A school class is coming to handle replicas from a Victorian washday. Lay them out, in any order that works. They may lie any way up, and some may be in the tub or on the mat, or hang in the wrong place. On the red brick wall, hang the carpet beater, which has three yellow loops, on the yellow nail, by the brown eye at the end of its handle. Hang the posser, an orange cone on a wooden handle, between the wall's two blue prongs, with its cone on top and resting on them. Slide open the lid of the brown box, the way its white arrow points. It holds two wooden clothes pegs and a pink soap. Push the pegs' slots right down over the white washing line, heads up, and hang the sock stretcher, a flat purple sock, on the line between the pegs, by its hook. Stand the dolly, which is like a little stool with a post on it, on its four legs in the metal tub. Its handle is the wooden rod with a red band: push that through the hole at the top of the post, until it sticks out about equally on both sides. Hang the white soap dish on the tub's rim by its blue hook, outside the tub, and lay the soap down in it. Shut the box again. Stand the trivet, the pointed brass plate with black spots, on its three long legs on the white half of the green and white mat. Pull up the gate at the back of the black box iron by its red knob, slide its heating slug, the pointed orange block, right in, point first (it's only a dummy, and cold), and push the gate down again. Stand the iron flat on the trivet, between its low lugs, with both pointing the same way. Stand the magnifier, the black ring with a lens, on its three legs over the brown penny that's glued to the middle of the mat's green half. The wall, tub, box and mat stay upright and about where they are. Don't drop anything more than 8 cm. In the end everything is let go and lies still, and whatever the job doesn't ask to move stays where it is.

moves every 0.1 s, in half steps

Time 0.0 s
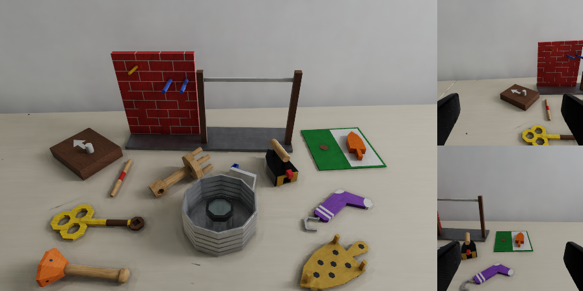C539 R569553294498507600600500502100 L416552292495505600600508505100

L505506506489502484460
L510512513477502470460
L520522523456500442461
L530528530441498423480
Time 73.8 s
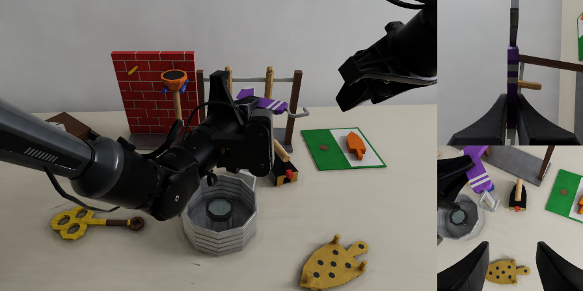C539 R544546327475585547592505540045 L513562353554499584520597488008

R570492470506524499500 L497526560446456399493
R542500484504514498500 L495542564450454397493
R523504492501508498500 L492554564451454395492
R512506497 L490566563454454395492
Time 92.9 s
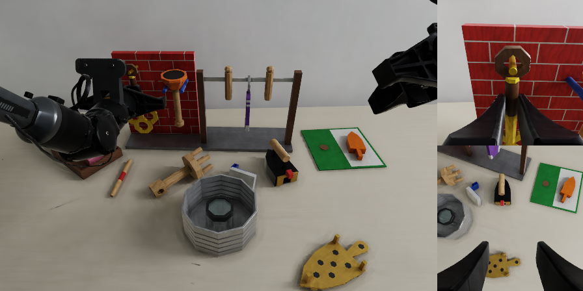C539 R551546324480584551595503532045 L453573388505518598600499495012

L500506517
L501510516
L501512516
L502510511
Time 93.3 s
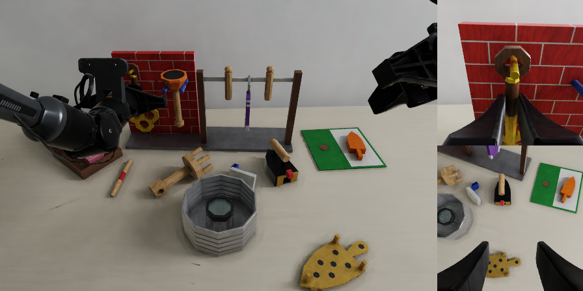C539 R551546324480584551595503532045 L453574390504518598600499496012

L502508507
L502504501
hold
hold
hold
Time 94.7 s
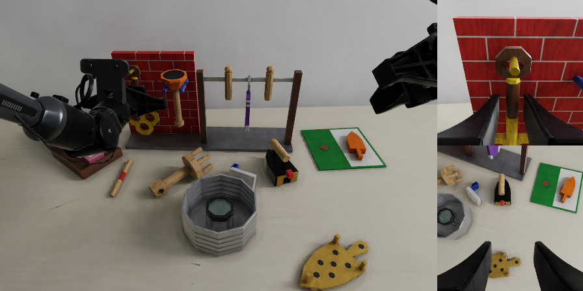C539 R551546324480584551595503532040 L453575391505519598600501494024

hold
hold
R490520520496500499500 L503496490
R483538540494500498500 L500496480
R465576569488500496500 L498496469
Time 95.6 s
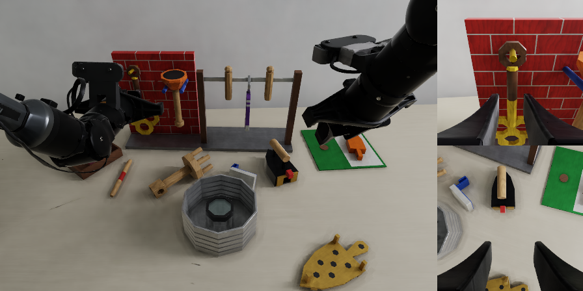C539 R542570339484590541595503531040 L452574384505520598600502494024

R440628560490496493500 L502494461
R455596543494496495500 L501494468
R469568532 L500496473
R481532518 L499496482
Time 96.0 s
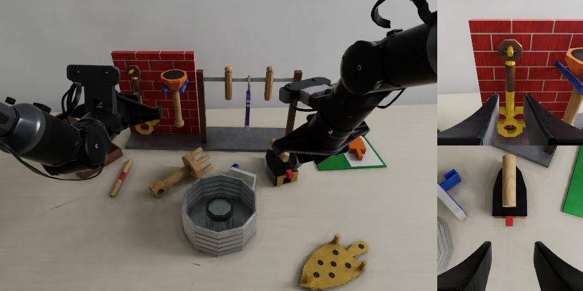C539 R535590346486593535595502532040 L452573378505520598600502494024

R488510513 L498498489
R490500507 L500500493
R491498506 L500500493
R491498506 L499500494
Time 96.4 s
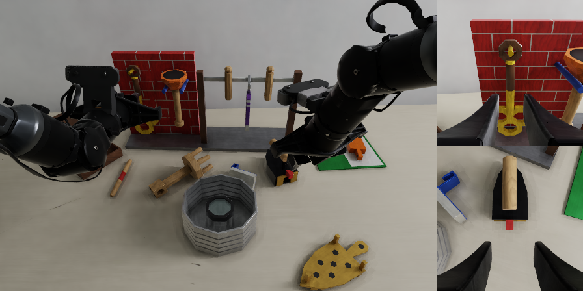C539 R535590347486593535595502532040 L452573378505519598600501495024

R491498506 L501500496
R493500502
R496502502
hold
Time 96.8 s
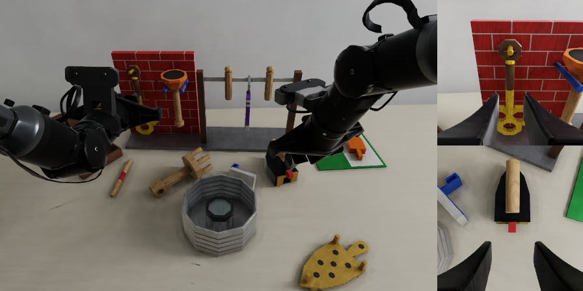C539 R534590348486592535594502533040 L452573377505519598600501495024

hold
hold
hold
R497516508500500497484
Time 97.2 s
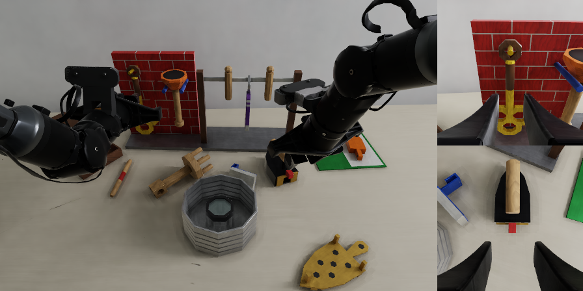C539 R534590348486592535594502533040 L452573377505519598600501495024

R495532514496502495484
R493550520495502496493
R492560521495502496500
R494554518
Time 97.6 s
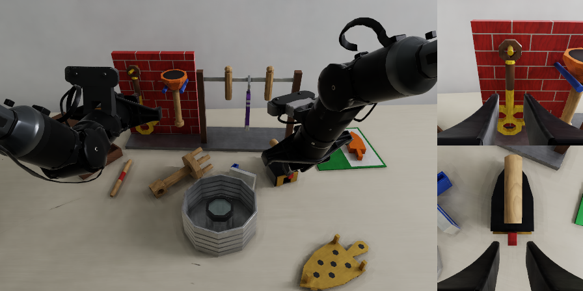C539 R533599351489594533595500532025 L452573377505519598600501495024

R494544515497500498500
R497522510
R499508504
hold
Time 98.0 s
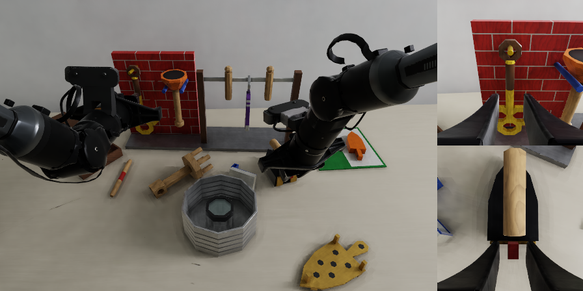C539 R532603352489594532595500532025 L452573377505519598600501495024

hold
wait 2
R500500500500500500483
R500500500500500500483
R500500500500500500493
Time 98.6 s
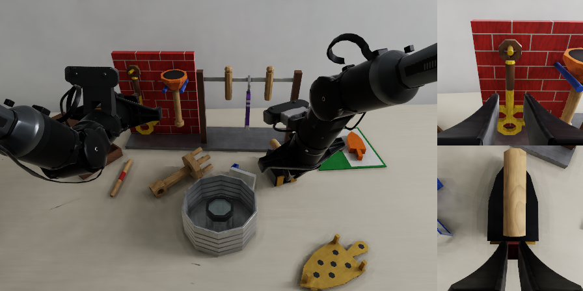C539 R532603352489594532595499532010 L452573377505519598600501495024

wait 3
R500490500
R500480500
R500472500
R500464500
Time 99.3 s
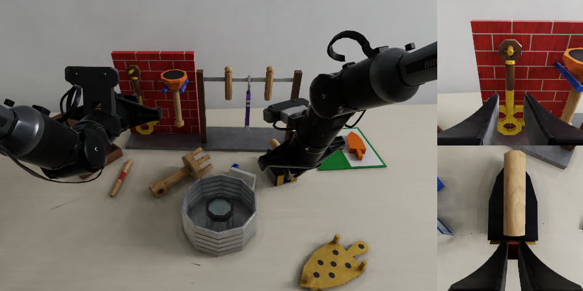C539 R532602352490594532595499532010 L452573377505519598600501495024

R501462498
R501464498
R500474500
R500482500
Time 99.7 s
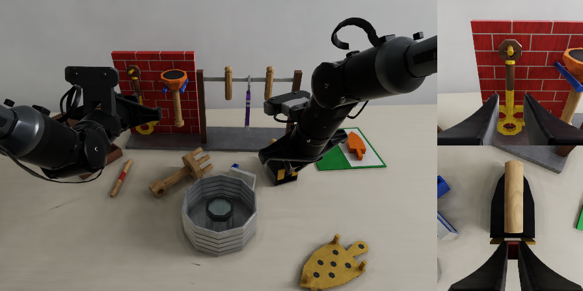C539 R532598352490594532595499532010 L452573377505519598600501495024

R500486500
R500486500
R500486500
R500490500
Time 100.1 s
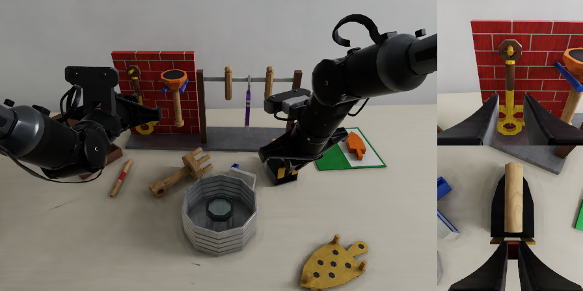C539 R532597352490594532595499532010 L452573377505519598600501495024

R500494500
hold
hold
hold
R500498500500500500515
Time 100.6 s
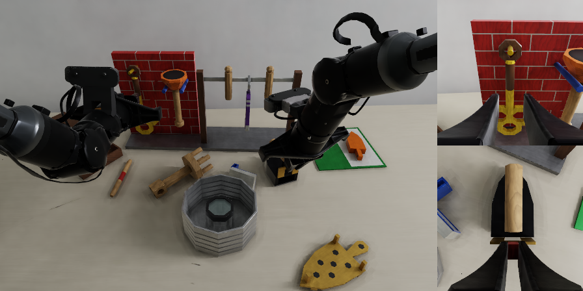C539 R532597352490594532595499532013 L452573377505519598600501495024

R500498500500500500515
R500500500500500500509
R501506498
R501508496
R501506496
R504486491500500500500
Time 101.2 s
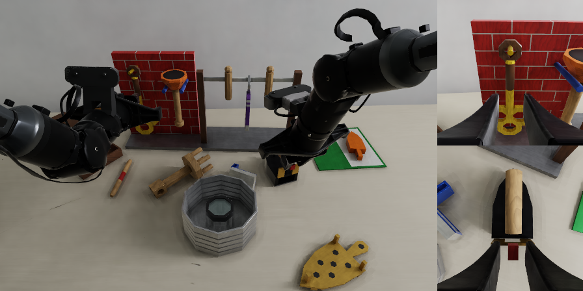C539 R532596353489594533595499532024 L452573377505519598600501495024

R508466483
R534454488516508509500
R562452497528518516500
R600484523543530520500
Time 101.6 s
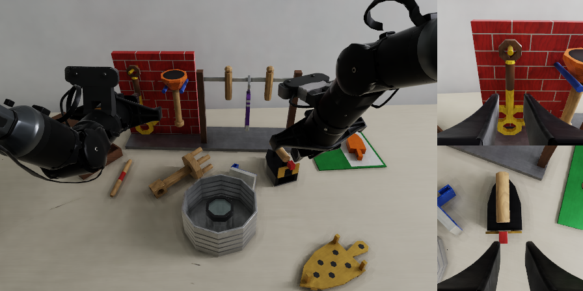C539 R538589351487590542596501528024 L452573377505519598600501495024

R624510548553540520500
R643530553556546512500
R652538547555548504500
R643536533545544497500
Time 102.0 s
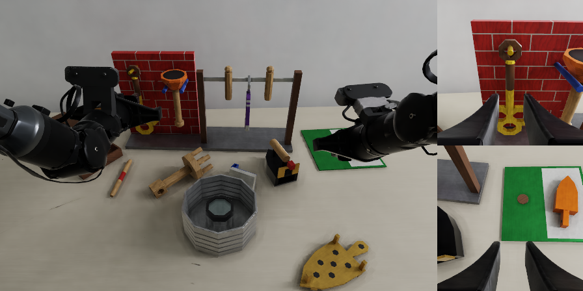C539 R557592358492575566600504507024 L452573377505519598600501495024

R631536519534540491500
R591532516522526491500
R558528519514516495500
R530520513505508496500
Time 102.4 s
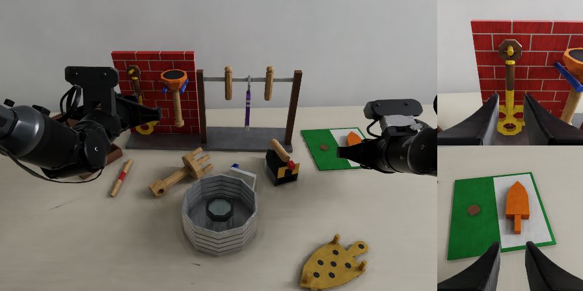C539 R573598361507564576599501490024 L452573377505519598600501495024

R515512506
R508502506
R508498506
R508498506
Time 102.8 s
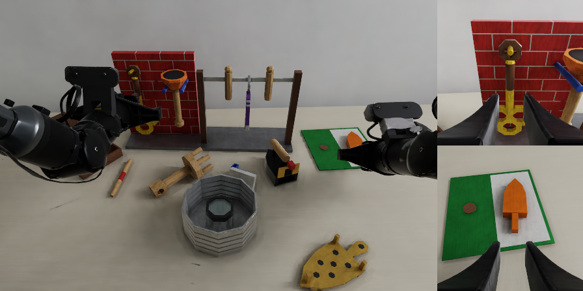C539 R574599362508564576599500489024 L452573377505519598600501495024

R508498506
R508500503
R506500502
R504500501
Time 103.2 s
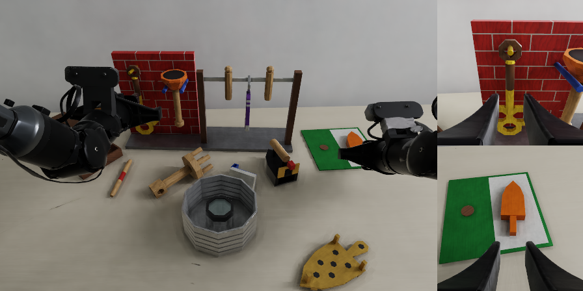C539 R574599362509563577599500489024 L452573377505519598600501495024

hold
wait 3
R502510514
R504520531499500504500
R506532545
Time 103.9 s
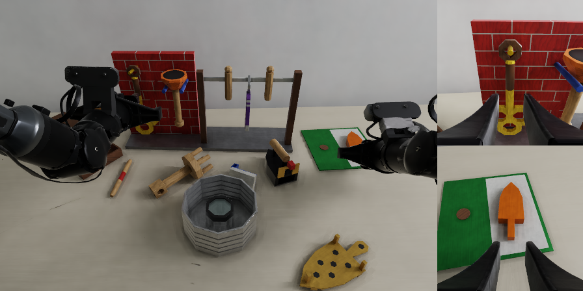C539 R575601365509563577599500488024 L452573377505519598600501495024

R504538551
R502536541
R500532533
R498520516
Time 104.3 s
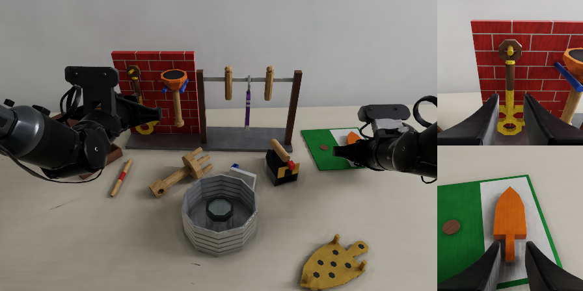C539 R576607373509563577599501488024 L452573377505519598600501495024

R498512506
R496506499
R496504499
R496502499
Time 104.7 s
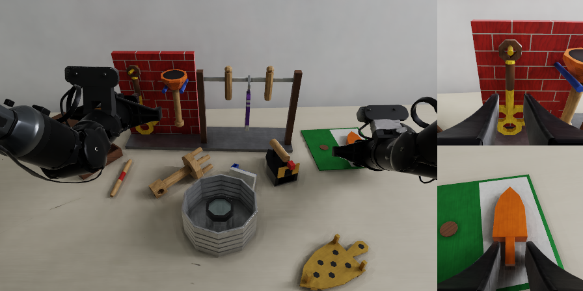C539 R576607373509563577599501488024 L452573377505519598600501495024

R495504496
R495502496
R497502498
hold
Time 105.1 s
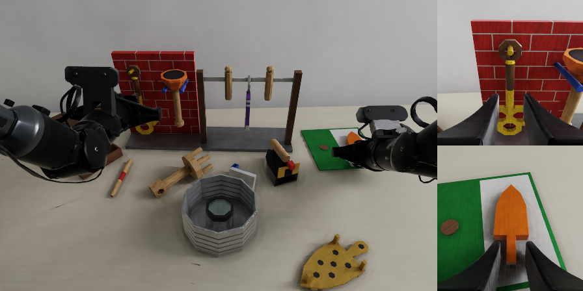C539 R576608373508564576599502488024 L452573377505519598600501495024

hold
hold
R498500499501500498476
R500500500501500498476
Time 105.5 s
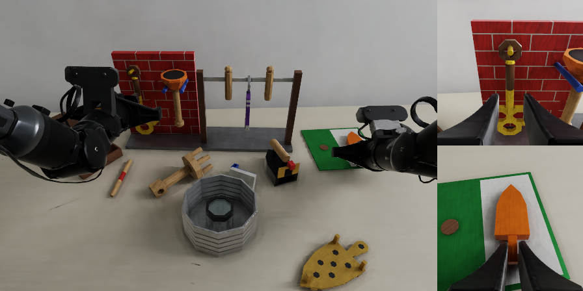C539 R576608373508564576599502488009 L452573377505519598600501495024

R500500500500500500491
R500500500500500500493
R500500500500500500493
R500500500500500500493
R495472496
